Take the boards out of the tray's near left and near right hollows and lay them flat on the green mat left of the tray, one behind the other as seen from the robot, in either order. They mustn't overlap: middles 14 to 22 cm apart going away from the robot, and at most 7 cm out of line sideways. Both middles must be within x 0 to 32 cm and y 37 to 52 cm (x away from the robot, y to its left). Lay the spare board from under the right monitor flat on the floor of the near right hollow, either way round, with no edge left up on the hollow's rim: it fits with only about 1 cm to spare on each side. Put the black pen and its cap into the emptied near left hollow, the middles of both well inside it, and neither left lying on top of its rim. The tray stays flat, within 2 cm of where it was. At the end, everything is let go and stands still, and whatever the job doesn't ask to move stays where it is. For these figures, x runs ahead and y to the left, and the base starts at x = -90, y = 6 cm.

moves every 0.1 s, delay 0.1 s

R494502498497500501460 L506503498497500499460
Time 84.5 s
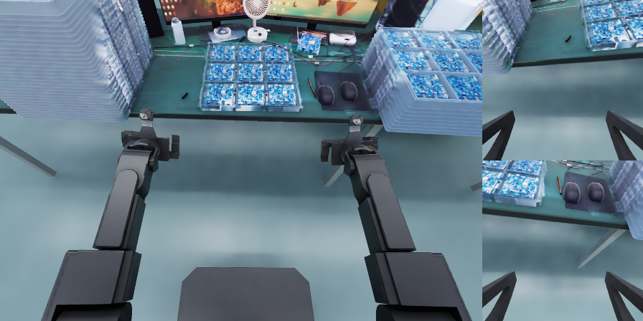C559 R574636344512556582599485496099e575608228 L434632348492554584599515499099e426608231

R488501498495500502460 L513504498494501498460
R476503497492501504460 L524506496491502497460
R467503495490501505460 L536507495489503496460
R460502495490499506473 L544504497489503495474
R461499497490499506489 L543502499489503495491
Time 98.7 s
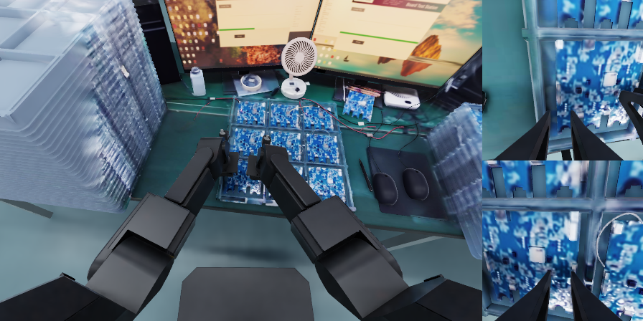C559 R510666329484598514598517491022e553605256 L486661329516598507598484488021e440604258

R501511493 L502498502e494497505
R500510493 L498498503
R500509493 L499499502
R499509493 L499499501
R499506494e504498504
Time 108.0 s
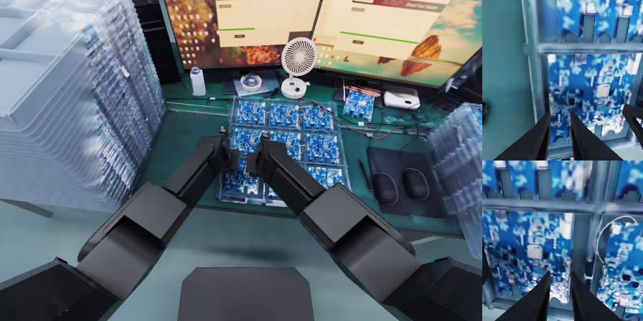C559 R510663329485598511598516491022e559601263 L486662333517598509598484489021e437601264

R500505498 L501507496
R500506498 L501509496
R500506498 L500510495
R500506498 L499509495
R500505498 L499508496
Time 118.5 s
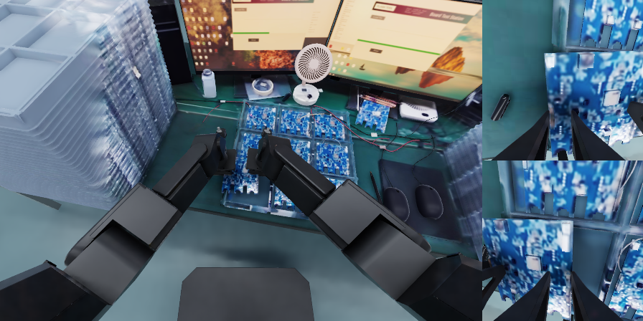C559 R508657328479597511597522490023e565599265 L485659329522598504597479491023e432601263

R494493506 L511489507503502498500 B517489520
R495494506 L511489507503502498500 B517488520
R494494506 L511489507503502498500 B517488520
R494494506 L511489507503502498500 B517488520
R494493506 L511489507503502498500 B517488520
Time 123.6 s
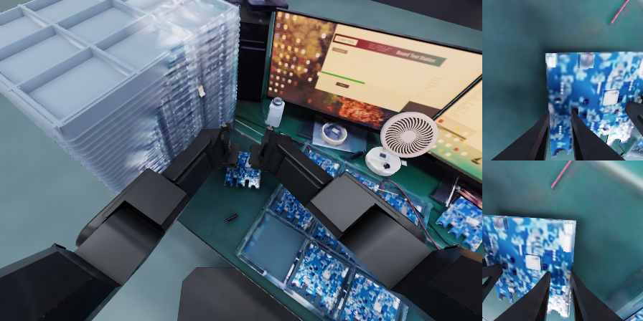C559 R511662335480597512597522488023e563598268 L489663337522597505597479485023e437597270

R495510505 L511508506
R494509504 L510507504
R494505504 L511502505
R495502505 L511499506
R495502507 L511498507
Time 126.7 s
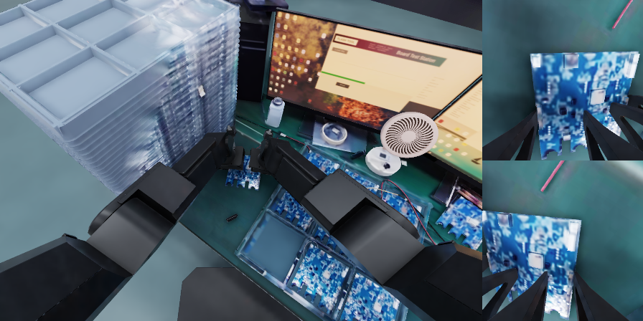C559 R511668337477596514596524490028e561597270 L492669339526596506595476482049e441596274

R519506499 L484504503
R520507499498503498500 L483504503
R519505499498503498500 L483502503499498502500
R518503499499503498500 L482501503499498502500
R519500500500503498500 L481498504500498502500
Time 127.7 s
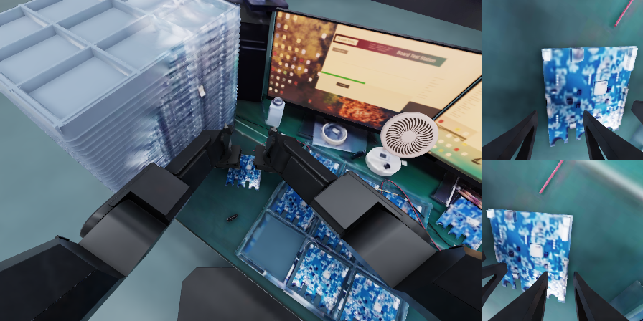C559 R514662336477596513596525489028e566597267 L489664338525597504595476482049e437596273

R523490498 L489485501502501502500
R531498494501501497500 L490493496503503502500
R543505487499503495500 L490500486502505504500
R549505485499503494500 L489502482503506505500
R542502489500503495500 L491501486503506503500
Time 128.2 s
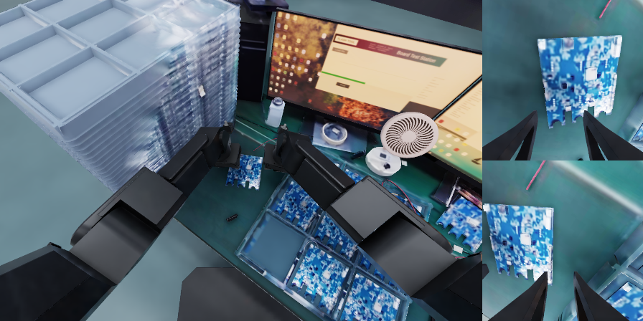C559 R524658332479597513597523488028e574598263 L489660334524597505594478476049e433597269

R541501490501503495500 L492499487503506503500
R542501488501502495500 L490497487503507504500
R549501486500503495500 L491498483503508504500
R552501486500504495500 L491500483503507505500
R549499487501503495500 L492500482503508504500
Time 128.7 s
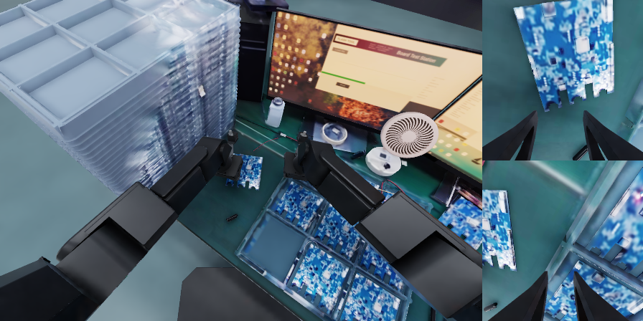C559 R540658325484598513598518488028e586597255 L489660325522598505591482463049e428599264

R547499486501503495500 L493499483504508504500e482498493
R548499486500503495500 L491499483504507505500e482497494
R548499487500503495500 L491498483503508504500
R548498487500504495500 L493498483503508503500
R548499486500504495500 L492499483503508504500
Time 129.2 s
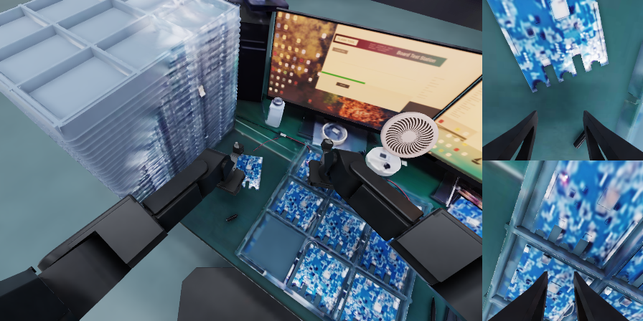C559 R557657317490598514598512486028e599594245 L489660315519598506585486449049e423599260

R548499485500503495500 L492500482503508505500
R549498485500503495500 L493499483504508504500
R548497486501503495500 L493499482503508503500
R548497486501503495500 L492500482503507504500
R547498486500503495500 L492500484503507504500
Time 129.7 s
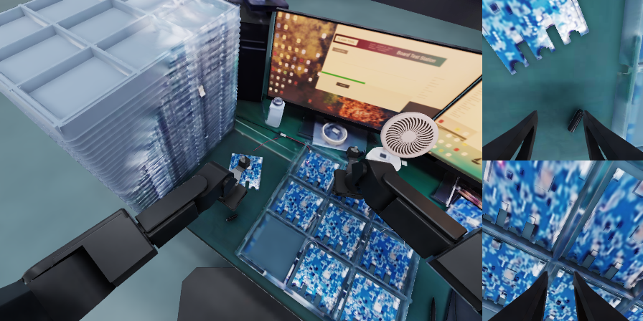C559 R574656309494599514599508485028e608589237 L489659305515599507577492437049e419600256

R535498492500503496500 L493499490502505503500e488494502
R532498493500503496500 L491499492503504503500e488493503
R530497493501503497500 L490499494503505503500
R536498490500503495500e512492484 L493496496503504503500
R534498492500503495500 L494497497503503502500
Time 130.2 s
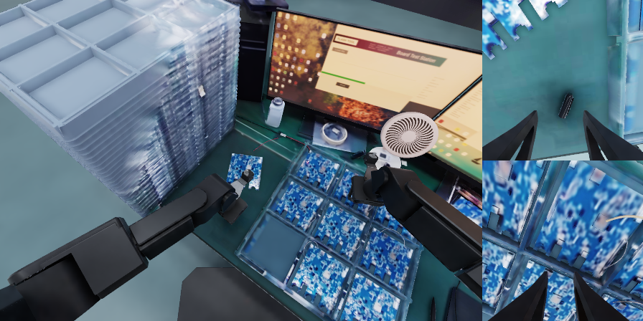C559 R585656304498599514599505484028e614585231 L489660298514599507571495430049e416599255

R526498496501503497500 L493498498503503502500
R524498496500502497500 L490501497501502503500
R524498497500502496500 L490502497501502503500
R523498497500503497500 L492501498502501502500
R521499497500503497500 L491501498502501502500e491494504
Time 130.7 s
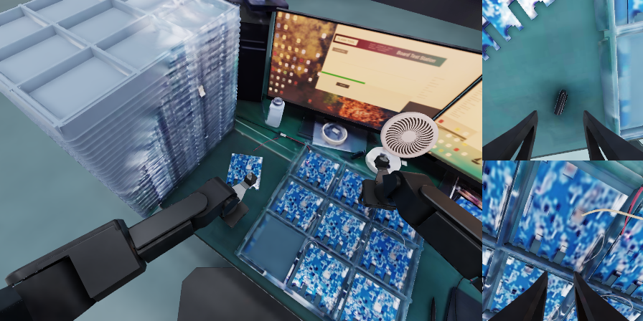C559 R589656302499599514598503483028e616583227 L490659296513599508568497427049e415599255

R522499497500502497500 L491501497501501502500e491494505
R522498497501502497500 L490500500501502503500
R521499497500503497500 L492496507503500502500
R517499498500502497500 L493496508503500501500
R514498500500502497500 L492496508
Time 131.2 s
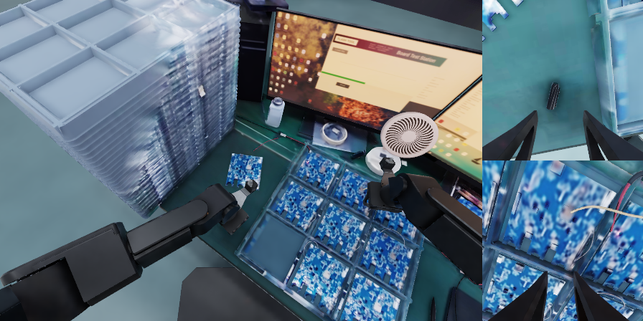C559 R592656301500599515598502483028e618582226 L490660293513599507567497426049e414598255

R514498500500502497500 L491497508
R513498501500502497500 L491497509502499502500e494494507
R513498500 L491498508e495494507
R512499501 L493497508
R509499501 L498499504
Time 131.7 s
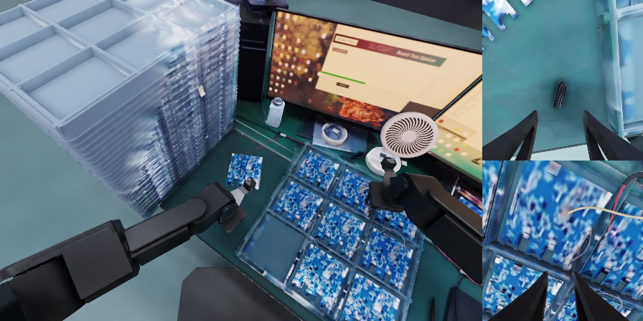C559 R594655301502599515598501482028e618582226 L487660294511599509567500426049e413597256

R505500500 L500499501
R503501500
R503501500
hold
hold
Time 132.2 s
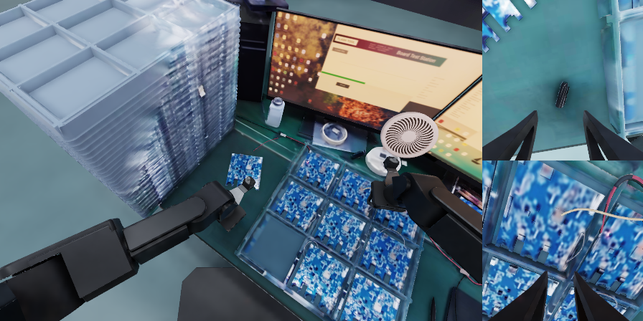C559 R595655301503599515598500481028e618581226 L487659295511599509567500426049e413597256

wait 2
L501509500500501500500
L503516499
L501515498
L500516498499501502500
L502516498
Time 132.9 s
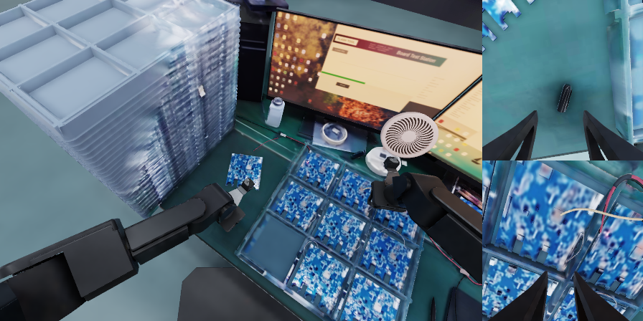C559 R595655301503599515598500481028e618581226 L487663295511599510566500425049e413597257

L502516498
L504512498
L506510497
L506510497
L505510497
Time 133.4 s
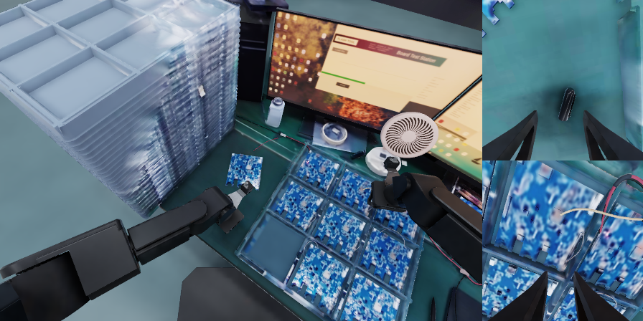C559 R595655301503599515598500481028e618581226 L486667295511599510566501425049e414597257

L505510497
L505510496
L506507496
L505505496
L506504496
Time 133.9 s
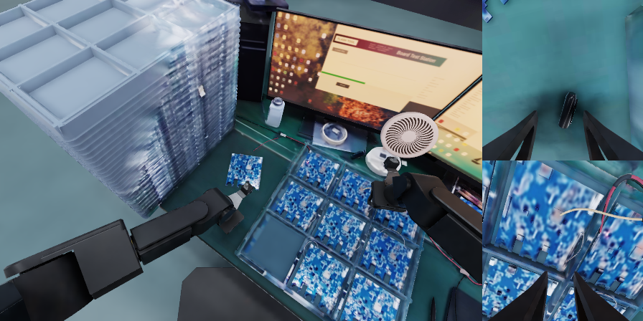C559 R595655301503599515598500481028e618581226 L486670296510599510566501425049e415597257

L505504496
L506504496
L506504496
L504502497
L501502498
L499502499
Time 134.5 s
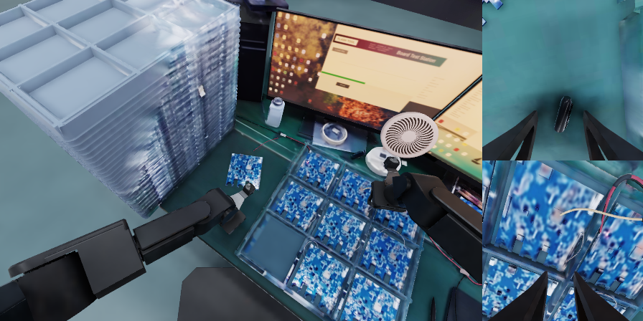C559 R595655301503599515598500481028e618581226 L488670295511599510566500425049e416598257

L500502498
hold
hold
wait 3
L500500499500500500460
L500500499499500500460
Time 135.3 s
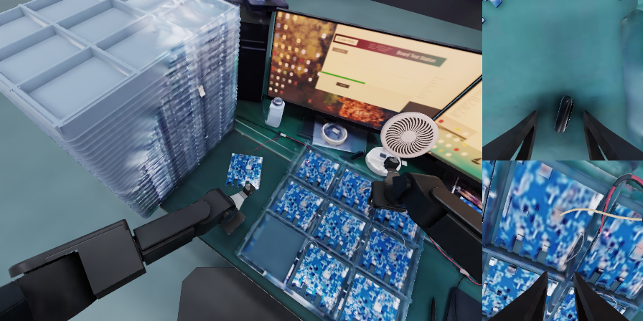C559 R595655301503599515598500481028e618581226 L488670295511599510566500425034e416598257

L499501500499500500466
L499500501500499500486
L498500501500499500491
L498500501500500500491
L498500501500500500491
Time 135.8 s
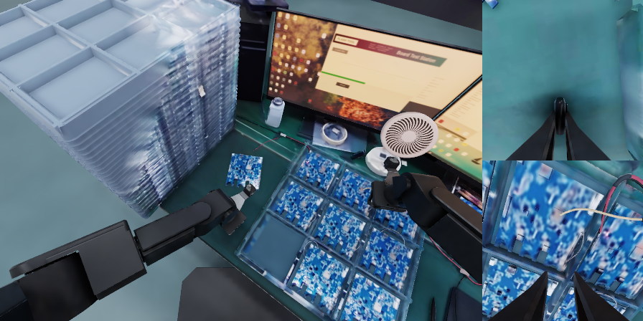C559 R595655301503599515598500481028e618581226 L488670295511599510566500425010e416598257

L498500501
L498500501
L499499501
L499498501
L500487501
L501477501
L502472508501495498491
L497474515502488498491
L495481519502485498491
L496488517502485498491
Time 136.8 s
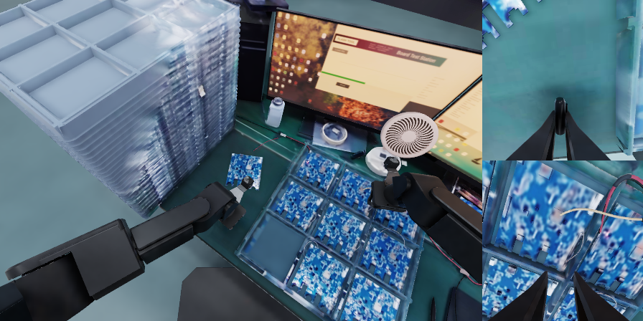C559 R595655301503599515598500481028e618581226 L486662298508599511576501435010e416598256

L497492515501484499491
L498494514500484499491
L503493516500484498491
L499494515500485499491
L499496511501490499491
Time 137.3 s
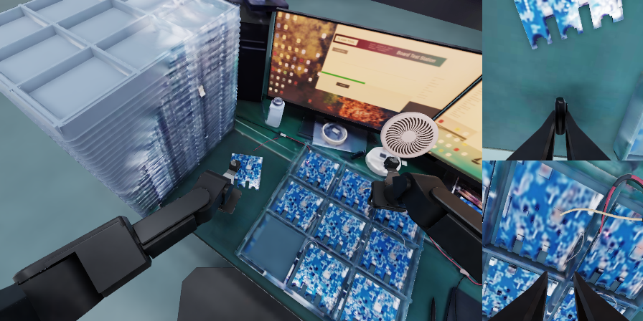C559 R595655301503599515598500481028e618581226 L483659306505599513591500459010e418599256

L500497509501492499491e503499506
L500497508500492500491e503498507
L500497509500494500491
L502494514502494499491
L504494511502496499491
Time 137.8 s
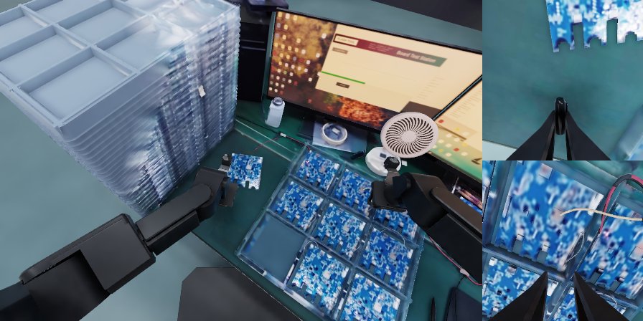C559 R595655301503599515598500481028e618581226 L481660308503599512596501472010e420600256

L503493511501495499491
L501493513501493499491
L502493513502495499491e502496512
L503493511e500495511
L502493508
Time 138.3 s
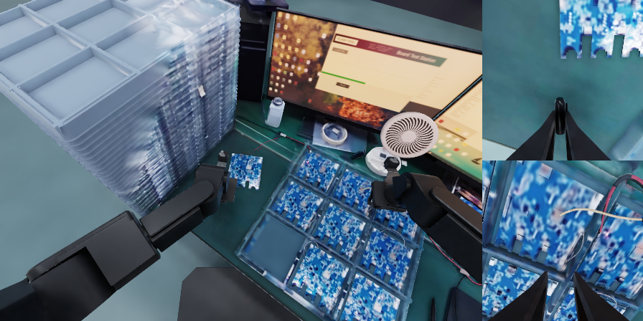C559 R595655301503599515598500481028e618581226 L481659311503599513598500480010e421600257

L501496504
L501497504
L501496504
L501497504
L501497503
L501498502
hold
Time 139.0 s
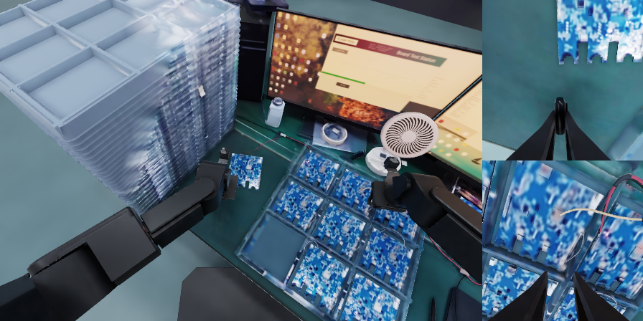C559 R595655301503599515598500481028e619581225 L481658312503599514598500480010e422599258

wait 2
B496498494
B491498489
B486498484
B482499483
B480499481
B479500481
B479500481
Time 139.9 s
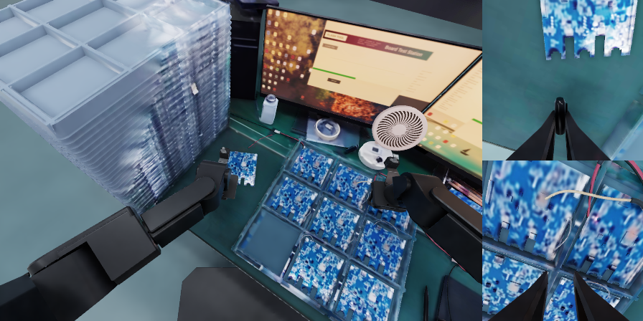C559 R595655301503599515598500481028e618581226 L481658312503599514598500480010e421599259

B479500481
B479500481
B479499482
B479499482
B479499482
